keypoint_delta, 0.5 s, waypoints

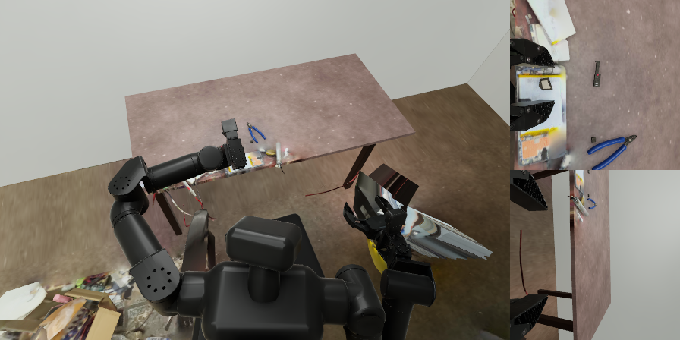R 379 922 490, -24 25 94, 97 1 24, 82. L -74 1000 686, -14 87 47, 96 0 28, 19. Camera 1031, 2 84 54, 100 -2 0

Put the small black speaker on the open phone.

L506510497513500505488500499
